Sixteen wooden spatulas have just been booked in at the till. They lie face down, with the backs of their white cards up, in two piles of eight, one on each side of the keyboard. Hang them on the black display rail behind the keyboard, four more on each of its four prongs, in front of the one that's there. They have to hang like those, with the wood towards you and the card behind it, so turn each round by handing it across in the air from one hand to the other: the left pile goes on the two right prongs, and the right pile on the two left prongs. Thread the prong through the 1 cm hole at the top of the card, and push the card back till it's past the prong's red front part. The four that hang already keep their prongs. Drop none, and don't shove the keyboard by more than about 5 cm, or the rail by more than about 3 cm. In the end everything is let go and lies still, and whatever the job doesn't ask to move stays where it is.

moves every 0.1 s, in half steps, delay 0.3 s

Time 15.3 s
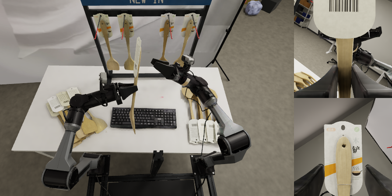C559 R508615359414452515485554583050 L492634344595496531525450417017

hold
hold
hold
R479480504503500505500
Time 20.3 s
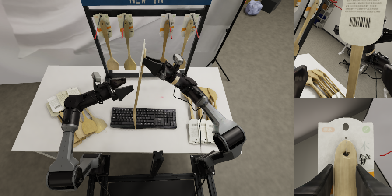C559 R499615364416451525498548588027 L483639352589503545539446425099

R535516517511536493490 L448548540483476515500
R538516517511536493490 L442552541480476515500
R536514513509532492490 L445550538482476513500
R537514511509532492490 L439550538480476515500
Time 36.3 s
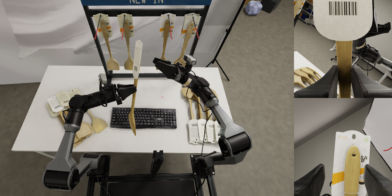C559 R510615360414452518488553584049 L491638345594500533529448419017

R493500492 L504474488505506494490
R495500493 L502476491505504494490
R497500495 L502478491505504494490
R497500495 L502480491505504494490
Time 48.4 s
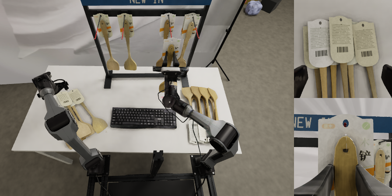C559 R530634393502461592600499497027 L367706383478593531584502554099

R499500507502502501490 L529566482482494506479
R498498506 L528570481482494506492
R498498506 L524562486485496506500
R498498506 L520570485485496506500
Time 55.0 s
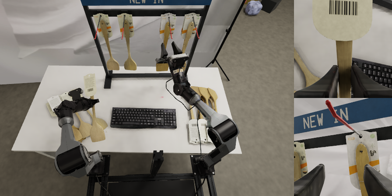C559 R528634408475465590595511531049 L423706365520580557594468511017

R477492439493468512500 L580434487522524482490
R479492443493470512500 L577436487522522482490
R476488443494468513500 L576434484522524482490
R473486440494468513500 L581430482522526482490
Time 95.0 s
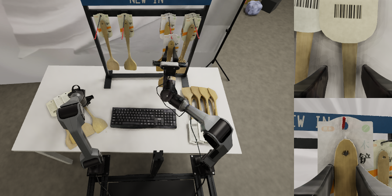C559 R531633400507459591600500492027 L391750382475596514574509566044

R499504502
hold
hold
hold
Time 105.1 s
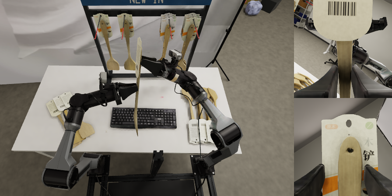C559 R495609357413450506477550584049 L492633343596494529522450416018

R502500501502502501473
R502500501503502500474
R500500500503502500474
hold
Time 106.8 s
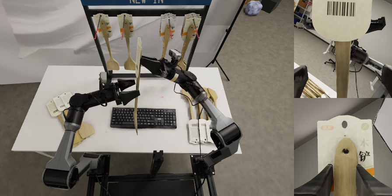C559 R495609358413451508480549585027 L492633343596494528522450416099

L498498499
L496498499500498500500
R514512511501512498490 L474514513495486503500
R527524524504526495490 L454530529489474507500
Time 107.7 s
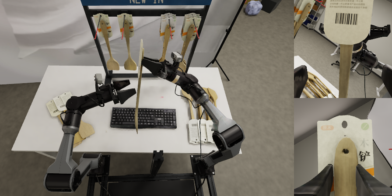C559 R497614362413454517490550586027 L487636347592497539531446422099

R536522516512534494490 L445556540483474518500
R534520512512532494490 L449552539485478516500
R537522511511532493490 L446554536483476515500
R541524512511534493490 L440556537482476516500
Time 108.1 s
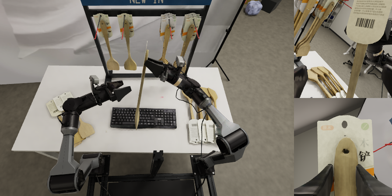C559 R501618365415456528504548588027 L480642352587505549543443430099

R538522510512532494490 L441556535483478515500
R543520511513532493490 L437556534482476516500
R545520510513534493490 L433558536479476517500
R542516508512532494490 L436556536479478517500
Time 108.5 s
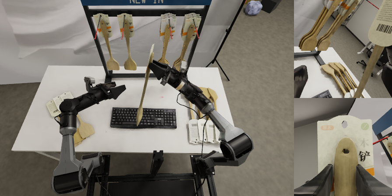C559 R507625368419459542524543587027 L471651358578517560557441442099

R547514509512534494490 L430554534478478515500
R548512510511534493490 L424552534479476517500
R545510508511532493490 L428544530482478516500
R545506508511532493490 L425542527482480516500
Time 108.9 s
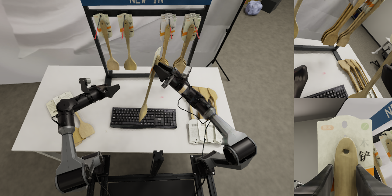C559 R513630370426461554541537583027 L461659362569529567567441456099

R547504509511532493490 L418540526481478518500
R544502509511530493490 L422538525479480517500
R545500510511532493490 L420538521479480517500
R545498510509532492490 L417540518478480515500
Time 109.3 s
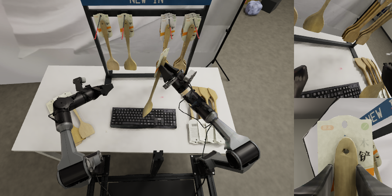C559 R519634373434462565555533576027 L452665366560539570575442469099

R544496509509532492490 L419538518478482515500
R544494509507532491490 L418538516478482515500
R544492509509532489490 L415536514476482517500
R542490508509530489490 L419534512478482515500
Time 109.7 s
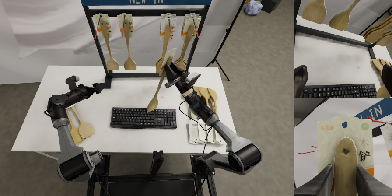C559 R527636377446463576571528565027 L437671370546552572583446486099

R544488509510530487490 L414536511476482517500
R545486510510532487490 L412538511475482516500
R544486509510530487490 L414536511476482514500
R547484509510532487490 L413536510476480514500
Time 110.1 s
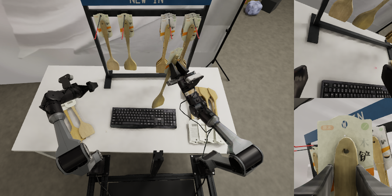C559 R534637380457465583583522552027 L425677373535563570588452500099

R548480507510532487490 L411538509475480516500
R546476506511532486490 L414536508478480515500
R549472506513532487490 L410538507478480515500
R552468505513532487490 L406538509476480517500
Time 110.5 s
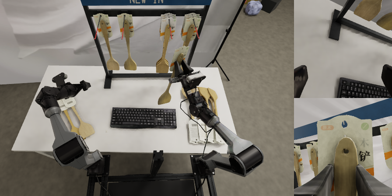C559 R540638383469466589591515538027 L413682375523573564590459514099

R552464505514532488490 L407534511479480517500
R556466506513534490490 L406536509479478517500
R561468510513536490490 L406538509478478518500
R561472513513536490490 L409536509481478518500
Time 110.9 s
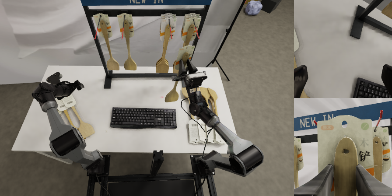C559 R547638385480468592597507523027 L400689377512582556590467528099

R548478517511528493490 L406536509479478519500
R535480517509520495490 L407534508479478519500
R525482517508516496490 L411532509482480519500
R518480512508512496490 L433522503488484516500
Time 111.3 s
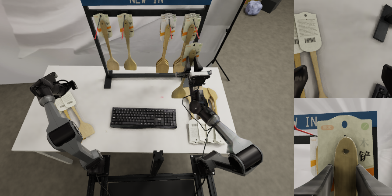C559 R555636387494465593600502508027 L388695378501588547589478541099

R514480508508510496490 L443518504490488513500
R513482506508508496490 L446514503490488513500
R513482506507506498490 L448514505491490511500
R512482504507506498490 L453512501491490511500
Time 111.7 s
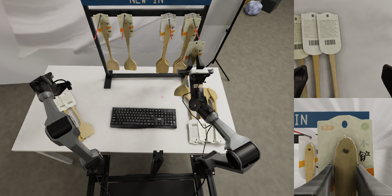C559 R558636390499465594600501502027 L378700379491592538586487550099

R509480505507506498490 L460510499493492509500
R508482503507504498490 L466508498493492509500
R508484503507504498490 L467506499494494508500
R508484503507504498490 L467506499494494508500
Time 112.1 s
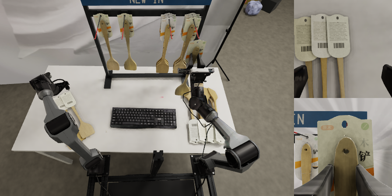C559 R559636391500465594600501500027 L372703381486593534584493554099

R506482502508504496490 L470506499494494508500
R504482501508504496490 L473506496492496507500
R504482501508504496490 L478502495495496506500
R504480498508504496490 L484500495496498505500
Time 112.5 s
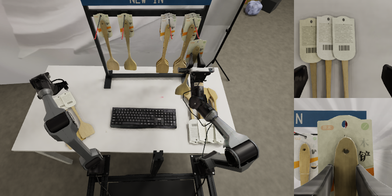C559 R559636392501465594600501499027 L369705381483594531582496557099

R504480498508504496490 L487498494
R505482497507504498490 L488498496
R504490498 L488498496
R501496498 L488498496
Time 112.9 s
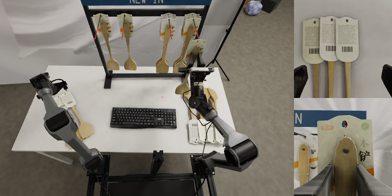C559 R559635392501464593600500499027 L367705381481594530581498558099

L491500495
L494502495
L495502496
hold
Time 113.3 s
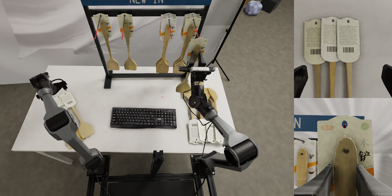C559 R560633392502462592600500497027 L366705381480594529581499558099

hold
hold
hold
hold
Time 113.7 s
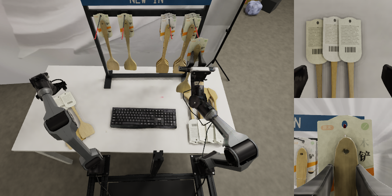C559 R560633392502462592600500497027 L366705381480594528581500558099

R501500506 L514524496496500502460
R502502507 L529552490489498504460
R501502508 L533560488488498506460
R502502507 L539564493489500507479
R502500507500502500490 L538564494493502509491
R502500507 L532558495494502508500
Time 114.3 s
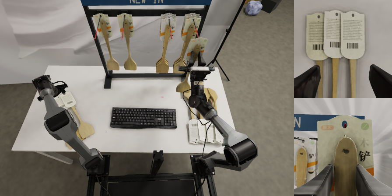C559 R560633393502462592600500497027 L366709379479595525580502560065

R502500507 L528562497495500506500
R502500507 L525568497497500508500
R503500505 L524566499497500508500
R505500507 L520576498496502505500
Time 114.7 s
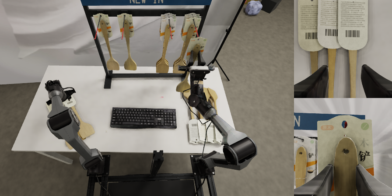C559 R560634394503462592600499497027 L373722376476596516580510559044

R505502507 L517578498
R504502508497502500490 L512574497499502502500
R503502505 L512550502
R504504508 L509542502
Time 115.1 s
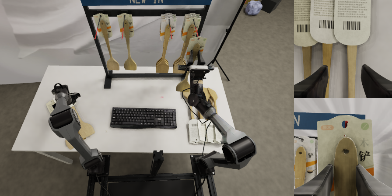C559 R560634395503462592600499497027 L375731375473595513579514560044

R503508510 L508538503
R501510511 L509540502
R501508511 L507536501
R501506508 L507530501
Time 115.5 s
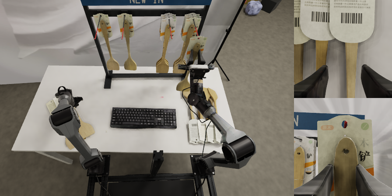C559 R560634395504462592600499495027 L376741374472595512578515560044

R502504507 L509522502
R501502508 L507522501
R502500514 L507522501
R502500517499502502490 L507524501
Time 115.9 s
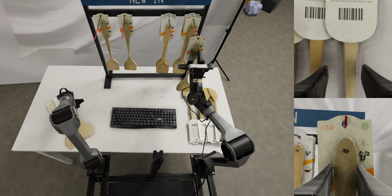C559 R560635397504463593600498495027 L376746374472595512579515560044

R501500518 L507524501
R500502513 L507518501
R501502506 L508512499
R503504502 L507508498
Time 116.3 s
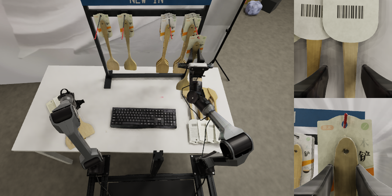C559 R560635399505462593600499495027 L376749374472595513579515560044

R503502502 L508506499
L507506501
L507506501
R502504501 L506504499
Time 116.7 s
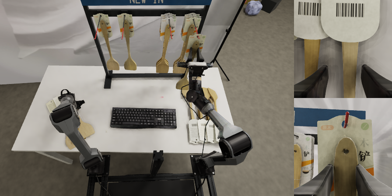C559 R560635400505462593600499494027 L376750374472595513579515560044

R502504501 L506502499
L504502501
hold
hold
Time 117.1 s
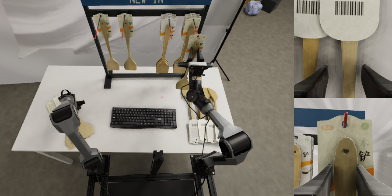C559 R560635400505462593600499494027 L376751373472595513579515560044

hold
hold
R499500530500496500490 L502500501499500502460
R501500560 L503500502499500502460
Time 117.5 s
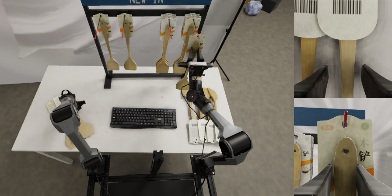C559 R560635400505463593600499494027 L377751374472595513579515559044

R500498571501494498490 L503500502500500500471
R495498577501492498490 L502500501498500499484
R495496580503490500490 L500500500498500499484
R494498575503490500490 L500500500498500499484
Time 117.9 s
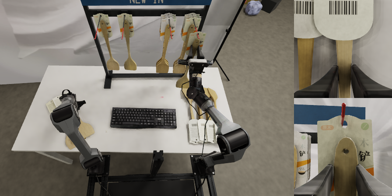C559 R561635406505463593600499495027 L377751374472595513579515559017

R494498575501492498490 L503494500
R496498576 L503488500
R496500553500498500523 L522464497504506495490
R496500527500498500523 L541442497507512491490
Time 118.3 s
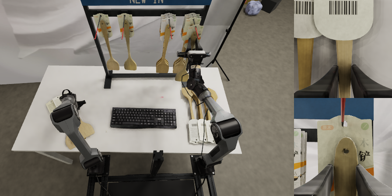C559 R561635417501463593600499498027 L377751374472595513579515559017

R495500509500498500519 L547436496510514490490
R496500505 L556436491513518487490
R496502502 L561438487514520486490
R496506502 L568436485515520484490
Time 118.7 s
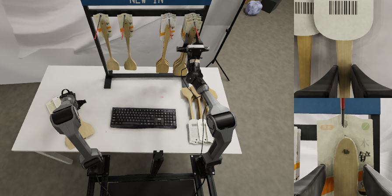C559 R561635427500463593600500500048 L380746374475595516582512556017

R496508486 L571436485515522484490
R498508468 L574436484518522484490
R498508455 L574440484518522484490
R488490432502492501500 L574440484521522483490
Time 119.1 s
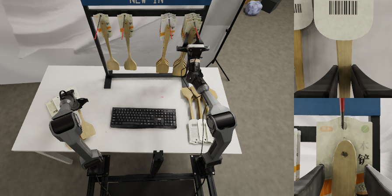C559 R561635427500462593600500500049 L390736372484595526588502548017

R479476414502486504500 L576440484521520483490
R471472411501482506500 L574442484521520483490
R463476422498476509500 L572440486521520483490
R455484434494470511500 L575440486524522483490
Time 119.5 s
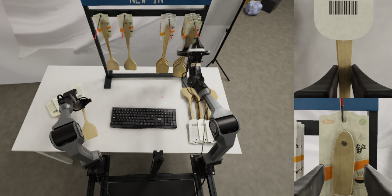C559 R561638423499466594600499501049 L399728370494593535592492538017

R454492445491470511500 L571442488522520485490
R449494449488468511500 L573442489522520485490
R447494450490468513500 L574438487524520483490
R451496453490468513500 L571442488522520482490
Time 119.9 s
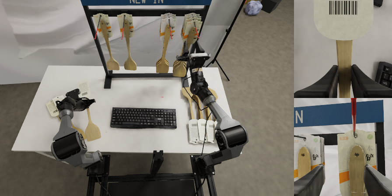C559 R556633409488466593599505514049 L412718368507588547595479525017

R448494453492468514500 L573440489522520482490
R443494452492468514500 L574438487522520482490
R444494455493470512500 L571438488522518482490
R444492455494468513500 L574436487522520482490
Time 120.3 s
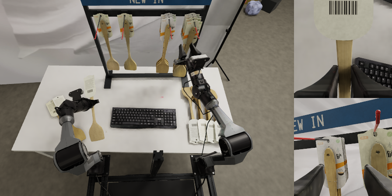C559 R549632403477469592595512528049 L421710366518582555595471514017

R442492454496468515500 L575434486522522482490
R444492455496468515500 L572436486521522481490
R441490453497468513500 L574434484521522481490
R440486450499466514500 L575432486522524479490
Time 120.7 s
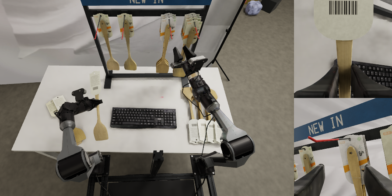C559 R540631397463471588587522544049 L432700364531572562592461500017

R443484450502468514500 L571432485521522481490
R446484449502466514500 L572428483521524481490
R447484448502464514500 L573424482521524481490
R450484447500466513500 L571422482522524482490
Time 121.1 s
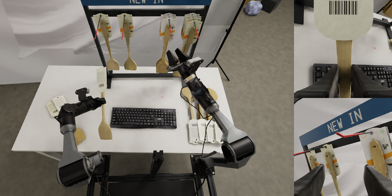C559 R532630392452471583578529555049 L441693362542564564588454487017

R453484447500464513500 L569418481523524480490
R457484445500464513500 L570416479523524480490
R463484447500466513500 L566420478523524480490
R467482448497464513500 L566418478523524480490
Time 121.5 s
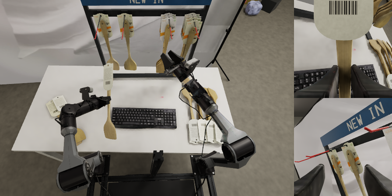C559 R523628385440467573564536568049 L453683360557553563580447472017

R471480449497464513500 L566416475523526480490
R476480453497466513500 L563418476522524482490
R483474454497466513500 L562414473523524480490
R488470454496466515500 L562412470525524479490
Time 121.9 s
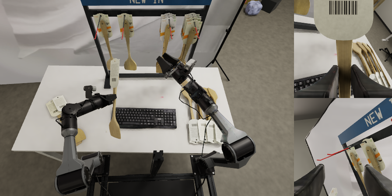C559 R517627379430464562548541577049 L463673358568541561571443458017

R490472458496466515500 L556418471523524480490
R490472458494466513500 L556414468523524480490
R490474458496464512500 L556412465525526479490
R491478463496466512500 L552416467522524479490
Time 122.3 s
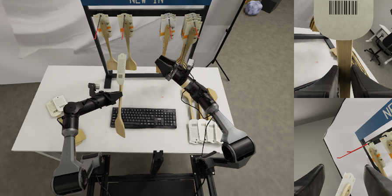C559 R514624373423461550531547583049 L472663355578529555560442445017

R489480463497466510500 L550414466522524479490
R489482463495466509500 L549418467522524479490
R487482464495468509500 L544422471519522479490
R491488473498476506500 L529442480515516484490
